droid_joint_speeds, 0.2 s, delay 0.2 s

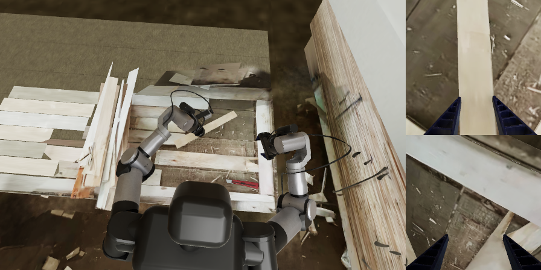R joints -40 -48 -1 -95 -59 100 -7, 459 -301 99, 32 16 -93, -85 -40 -36, 72. L joints -74 26 -39 -58 64 73 106, 546 7 60, 27 -39 -88, -81 -59 1, 43. Camera 23 -27 1141, 42 2 -91, 9 -100 1

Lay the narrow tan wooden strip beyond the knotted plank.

[-0.10, -0.15, 0.25, 0.12, -0.18, -0.06, 0.29, 0.32, -0.08, -0.22, 0.01, 0.51, 0.10, -0.21, 0.51, 0.76]
